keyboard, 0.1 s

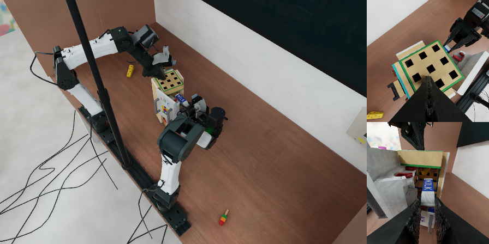R 16 878 723, -63 6 78, 78 -3 63, 21. L -84 783 805, 57 82 -3, -6 0 -100, 0. Camera 1070, 0 81 59, 100 0 0

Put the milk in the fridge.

R> a2 w2 x21
